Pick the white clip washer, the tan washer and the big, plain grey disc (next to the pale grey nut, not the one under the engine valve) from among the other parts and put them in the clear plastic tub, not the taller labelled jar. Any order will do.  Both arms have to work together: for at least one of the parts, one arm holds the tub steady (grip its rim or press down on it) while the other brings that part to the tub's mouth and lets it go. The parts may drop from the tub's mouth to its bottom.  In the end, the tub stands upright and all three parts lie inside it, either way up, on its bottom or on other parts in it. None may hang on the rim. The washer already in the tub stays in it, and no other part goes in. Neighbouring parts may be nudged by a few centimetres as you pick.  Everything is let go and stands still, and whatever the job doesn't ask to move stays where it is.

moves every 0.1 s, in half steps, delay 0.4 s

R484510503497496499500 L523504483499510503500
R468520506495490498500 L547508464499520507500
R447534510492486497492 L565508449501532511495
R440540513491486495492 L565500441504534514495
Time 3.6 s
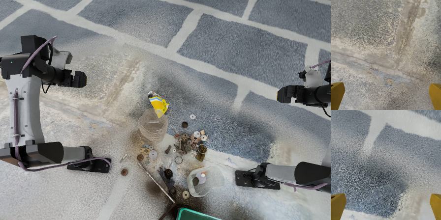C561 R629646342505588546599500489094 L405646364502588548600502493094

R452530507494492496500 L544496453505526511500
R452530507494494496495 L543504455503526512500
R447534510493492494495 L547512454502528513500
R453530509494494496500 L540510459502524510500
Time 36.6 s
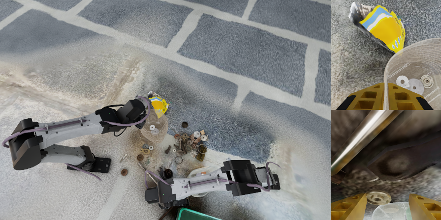C561 R524720261534594503496498600047 L477690348537576554583500444003

R528516476494494492500 L496514495
R528514476496494491500 L496514495
R526516476495492489500 L496514497
R526516476495492489500 L496514497
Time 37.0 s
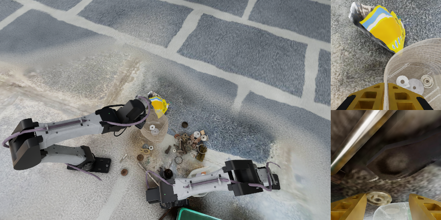C561 R524720261532595503498498600047 L477690348537576554583500444003

R524516475496492491500 L496514495
R524516475496492491500 L496514495
R525516477496492491500 L496514497
R526516476495492489500 L496514495
R526516476495492489500 L496514495
R526516476496492491500 L496514497
R524516475496492491500 L496514497
R526516476495492489500 L496514495
R526516476495492489500 L496514495
R515498480495498489500 L496514495
R505480482494504487500 L496514495
R503476479494510487500 L496514495
R490476474494514496500 L496514495
R488480475492512502500 L496514495
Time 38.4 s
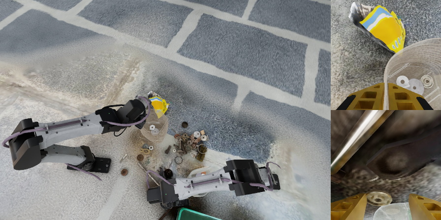C561 R524720261531595503498498600047 L477690348536576554583500444003

R486482476491510504500 L496514495
R486492476492506506500 L496514495
R487500477490506507500 L496514495495502504500
R489500477490506507500 L496514495
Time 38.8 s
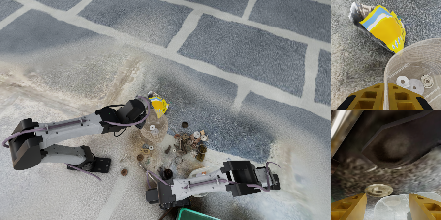C561 R527719261539592503502496600047 L477690348536576554583500444003

R493506477491504504500 L496514495
R496510478491504504500 L496514495495502504500
R499514479493502503500 L496514495495502504500
R501510479492502502500 L496514495495502504500
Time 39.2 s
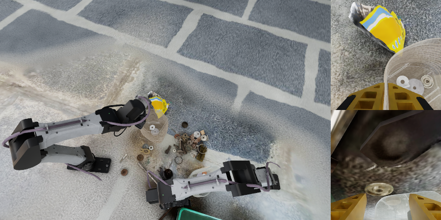C561 R528719261540592503503496600047 L477690348536576554583500444003

R503514479492502502500 L496514495495502504500
R503520479492500502500 L496514495495502504500
R506522480494500501500 L496514495495502504500
R506518480493500499500 L496514495495502504500
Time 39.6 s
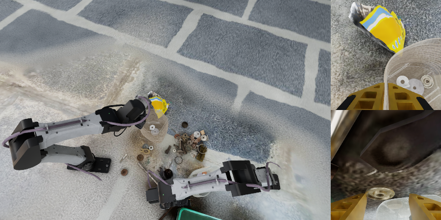C561 R527720260539592502505496600047 L477690348536576554583500444003

R506516480492500497500 L496514495495502504500
R506516480492500497500 L496514495495502504500
R506516480492500497500 L496514495495502504500
R506516480492500497500 L496514495495502504500
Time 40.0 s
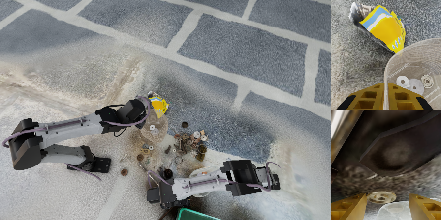C561 R527720260537593501505497600046 L477690348536576554583500444003

R506516480492500497500 L496514495495502504500
R506516480492500497500 L496514495495502504500
R506516480492500497500 L496514495495502504500
R506516480492500497500 L496514495495502504500
R506516480492500497500 L496514495495502504500
R506516480492500497500 L496514495495502504500
R506516480492500497500 L496514495495502504500
R506516480492500497500 L496514495495502504500
R507516481492500497495 L496514495495502504500
R508518483492500497495 L496514495495502504500
R507518486495498498492 L496514495495502504500
R507518486496498497492 L496516495495502504500
R506518488497496499492 L496514495
R506516490499496498492 L496514495495502504500
R506516490499496498492 L496514495
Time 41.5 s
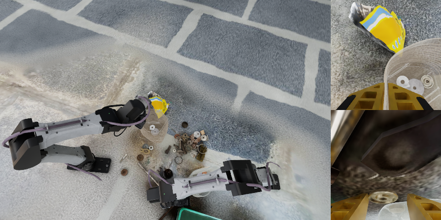C561 R527721260537593499507498600041 L477690348536576554583500444003

R506516490499496498492 L496514495
R506516490499496498495 L496514495
R506516490501496497495 L496514495
R506516490499496498506 L496514495
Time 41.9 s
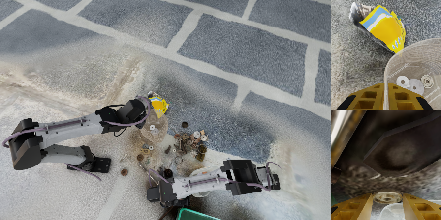C561 R527721259537593497508500600033 L477690348536576554583500444003

R505516491 L496514495
R506516490 L496514495
R506516490 L496514495
R506516490 L496514495
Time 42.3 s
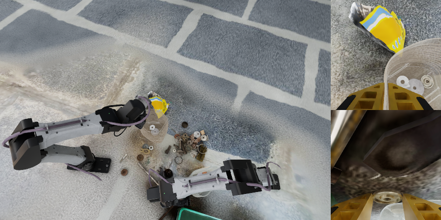C561 R527721259537593497508500600032 L477690348536576554583500444003

R506516490 L496514495
R506516490 L496514495
R506516490 L496514495
R506516490 L496514495
R506516490 L496514495
R506516490 L496514495
R506516490 L496514495
R506516490 L496514495
R500498500 L496514495
R493478508500496500500 L496514495
R482460518500494504500 L496514495
R466442527501494511500 L496514495
R443426543500492524500 L496514495
R427414557503490534500 L496514495495502504500
R426398577505498544500 L496514495
R429382593509504551500 L496514495
R434372604511510557500 L496514495
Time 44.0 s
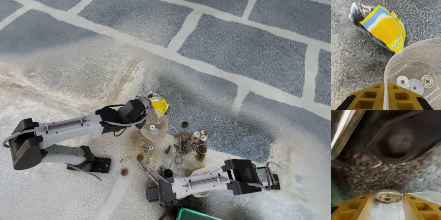C561 R527717260538592497505501600032 L477690348536576554583500444003

R438368607515512559500 L496514495
R448376609517514559500 L496514495
R453380611518516556500 L496514495
R464388616519518553500 L496514495
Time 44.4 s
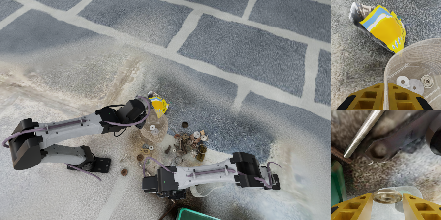C561 R518707266523597494505504600032 L477690348536576554583500444003

R473396621519518551500 L496514495495502504500
R486410620520518546500 L496514495
R497420614521518539500 L496514495
R505434599521516530500 L496514495
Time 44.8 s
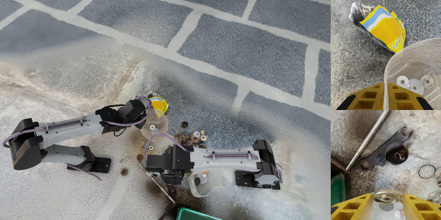C561 R509692278494600496512505599032 L477690348536576554583500444003

R505438599520516528500 L496514495
R506440606521516530500 L496514495
R509440602520518528500 L496514495
R509444604520518533500 L496514495
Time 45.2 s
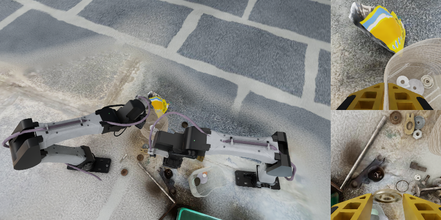C561 R504681292470595501519505598032 L477690348536576554583500444003

R506446606520520537500 L496514495
R513454589517518527500 L496514495
R511466590516518528500 L496514495
R498474594518520533500 L496514495
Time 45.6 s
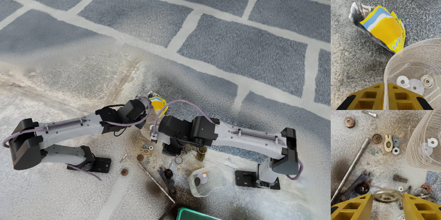C561 R502677303458591507524503597032 L477690348536576554583500444003

R507476576514516524500 L496514495
R508492574513518518500 L496514495
R496496575515518522500 L496514495
R494502580517520521500 L496514495
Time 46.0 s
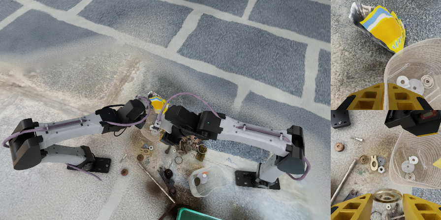C561 R499674316441579517531502595032 L477690348536576554583500444003

R500518575510520513500 L496514495495502504500
R500530564508518507500 L496514495495502504500
R503534558506518504500 L496514495
R506528555506518504500 L496514495
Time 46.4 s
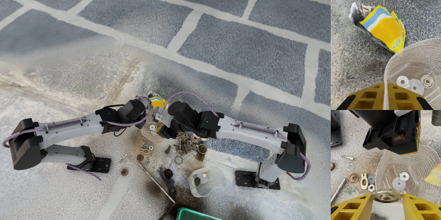C561 R495675325431569525536502593032 L477690348536576554583500444003

R511516550506518504500 L496514495
R512510549505518502500 L496514495
R512510549505518502500 L496514495
R511510550505518502500 L496514495
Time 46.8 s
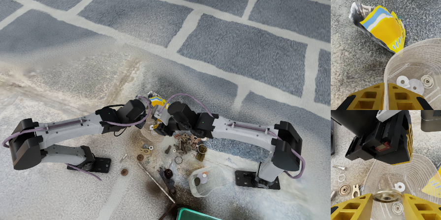C561 R491680329428563528537502593032 L477690348536576554583500444003

R512512549505520502500 L496514495495502504500
R513514551505520502500 L496514495
R515510550505520502500 L496514495
R518506547504518500500 L496514495
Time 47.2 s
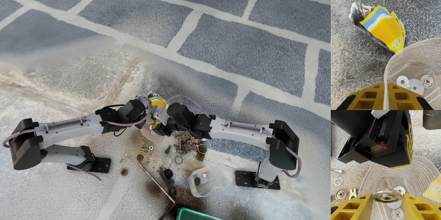C561 R490682330426561529538502593032 L477690348536576554583500444003

R521502545504518498500 L496514495
R521498545504518498500 L496514495
R521496545504518500500 L496514495
R519496544504518500500 L496514495495502504500
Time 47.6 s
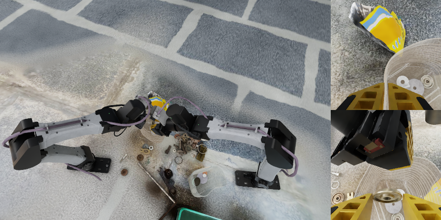C561 R488684331425559530539502592032 L477690348536576554583500444003

R521496543504518498500 L496514495495502504500
R521496543504518498500 L496514495
R519496544504518500500 L496514495
R519496544504518500500 L496514495
R519496544504518498500 L496514495495502504500
R521496543504516498500 L496514495
R521496543504516498500 L496514495
R521496543504516498500 L496514495
R500500500500500500500 L496514495
L496514495
R503500507 L496514495
R508500516502506499500 L496514495
R511500523504508498500 L496514495
R511500523504508498500 L496514495
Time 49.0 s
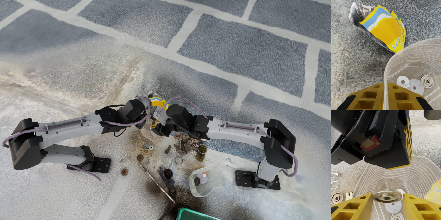C561 R488685331425559530539502592032 L477690348536576554583500444003

R511500523504508498500 L496514495495502504500
R511500523504508498514 L496514495495502504500
R511500523504508498513 L496514495
R509500518502508499508 L496514495495502504500
R509500518502506499500 L496514495
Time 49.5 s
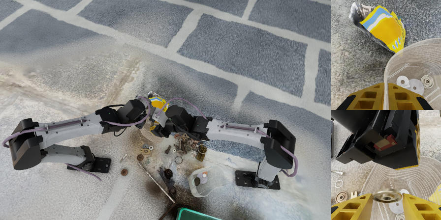C561 R488685330424559528537503593032 L477690348536576554583500444003

R507500514 L496514495
R506500513 L496514495
R518478505 L496514495
R529454500 L496514495
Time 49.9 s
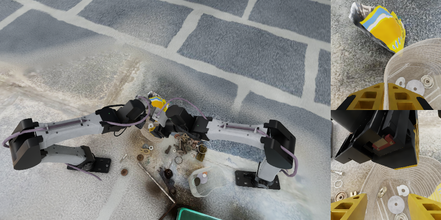C561 R488685330425559528537503593045 L477690348536576554583500444003

R546430494503504501508 L496514495495502504530
R555404490505504506508 L496514495495502504530
R540410496507504510500 L498506496496502502516
R542416496507504510506 L502494499
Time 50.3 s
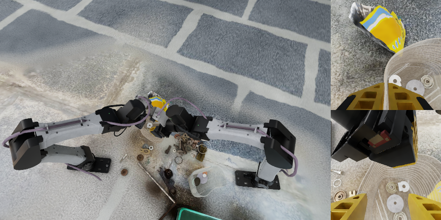C561 R489686330426561528538503593045 L477690348536576554583500444003

R551430491504504505505 L501494497
R555434490504504505506 L501494497
R548428493506502508500 L501494497
R532442498506502508500 L501472497
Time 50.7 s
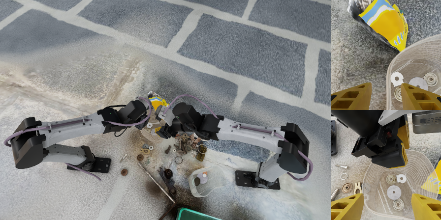C561 R495677328426561528538503592054 L476693347534578553583502445032

R521462501504502505500 L501450497
R512476503 L507430501501502493507
R511480504 L520406508505502487507
R509476505504502505500 L527412510508502483500
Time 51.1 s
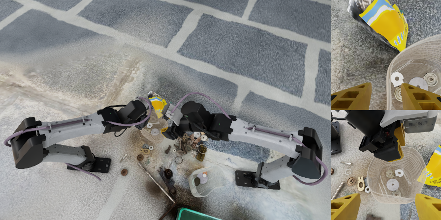C561 R502670325426561529539503592061 L476693347533578553583502445032

R509476505504502505500 L526414508508502480500
R509476505504502505500 L520420506508502483500
R508476503504502505500 L520426506508502483500
R508476503504502505500 L523422507508502480505
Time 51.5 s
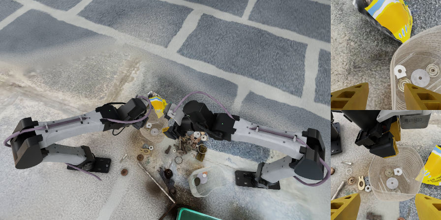C561 R503670325426561529539503592061 L474690346528582550583505445039

R508478503504502505500 L520426506508502483505
R508478503 L519424507508502483500
R506478504 L520430506508502483500
R506478504504502505500 L518434505508502483500
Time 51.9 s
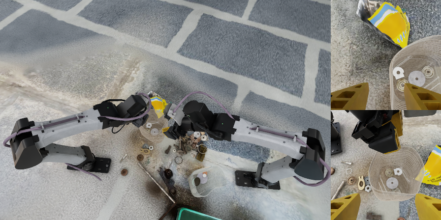C561 R503669325426561529539503592061 L474686347529581550583505445040

R506476504504500505500 L518434505508502483500
R506476504504502505500 L518432505508502483500
R506476504504502505500 L518428505508502483500
R506476504504502505500 L517434503508502483500
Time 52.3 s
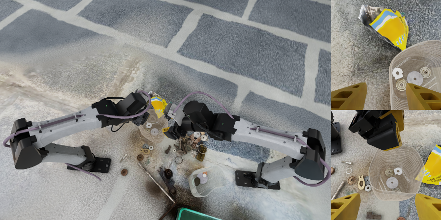C561 R504670325427561529539503592061 L475682347529581550583505445043

R506476504504502505500 L517440503508502483500
R506476504504502505500 L515448504506502484500
R506480504 L515448504506502484500
R504488505 L515448504508502483500
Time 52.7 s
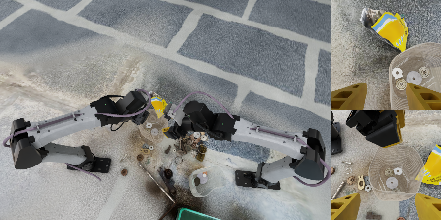C561 R504670325427561529539503592061 L475679347529581550583504445043

R502498504 L515448504508502483500
L515448504508502483500
L515448504506502484500
L515448504508502483500
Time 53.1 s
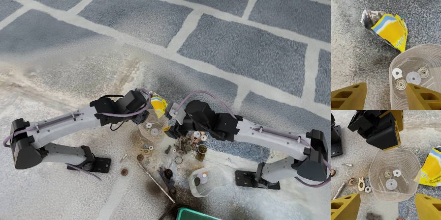C561 R504667325425559531539502592061 L475679347529581551583504445043

L514456502507502486500
L512466501504502489500
L512470501504502489500
L512470501504502489500
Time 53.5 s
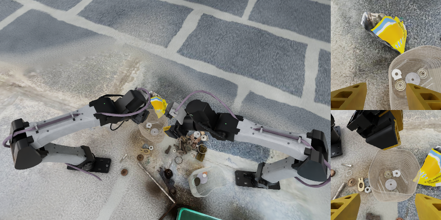C561 R504667325425559531540502592061 L475678347530581551583504445043

L512470501504502489500
L512470501504502489500
L512470501504502489500
L512472501503502492500
L507480501502502495500
L504492500
hold
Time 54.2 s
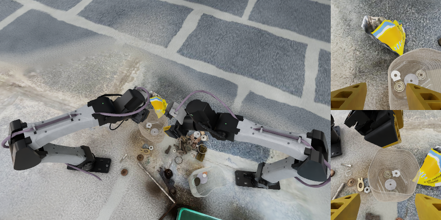C561 R504667325426559531540502592061 L476676347532579552583503445043

hold
hold
hold
hold
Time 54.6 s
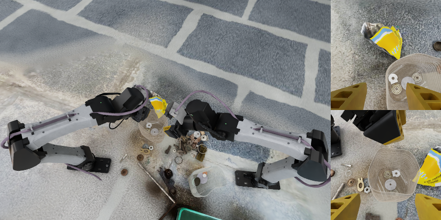C561 R504667326426559531540502592061 L477673347534578553583501445043

hold
hold
hold
hold
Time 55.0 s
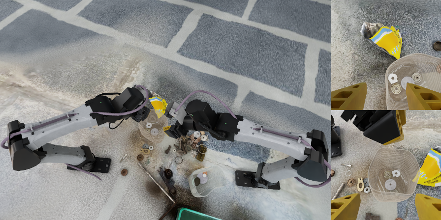C561 R504667326426559531540502592061 L477673347535578553583501444043

hold
hold
hold
hold
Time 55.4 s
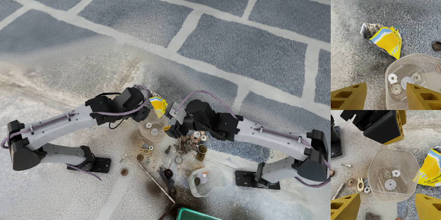C561 R504667326426559531540502592061 L477673347535578553583501444043

done
